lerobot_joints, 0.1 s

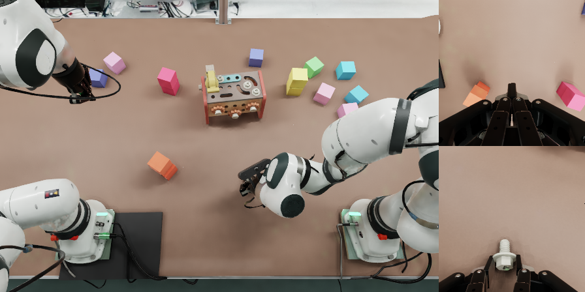R joints 49 18 23 -145 -99 155 136, 145 -90 19, 41 22 -89, 49 -87 0, 32. L joints 14 -44 -26 -145 -18 104 -92, 330 422 341, 0 0 -100, 100 1 0, 1. Camera -87 27 1040, 35 0 -94, 0 -100 0
{"right_j1.pos": 49.0, "right_j2.pos": 18.0, "right_j3.pos": 22.6, "right_j4.pos": -145.1, "right_j5.pos": -99.3, "right_j6.pos": 155.0, "right_j7.pos": 136.1, "right_grip.pos": 36, "left_j1.pos": 13.6, "left_j2.pos": -44.0, "left_j3.pos": -26.3, "left_j4.pos": -145.2, "left_j5.pos": -17.7, "left_j6.pos": 104.2, "left_j7.pos": -92.3, "left_grip.pos": 1}

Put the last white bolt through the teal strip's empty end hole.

{"right_j1.pos": 49.0, "right_j2.pos": 17.1, "right_j3.pos": 22.8, "right_j4.pos": -145.5, "right_j5.pos": -98.1, "right_j6.pos": 155.1, "right_j7.pos": 135.0, "right_grip.pos": 0, "left_j1.pos": 13.6, "left_j2.pos": -44.0, "left_j3.pos": -26.3, "left_j4.pos": -145.2, "left_j5.pos": -17.7, "left_j6.pos": 104.2, "left_j7.pos": -92.3, "left_grip.pos": 0}
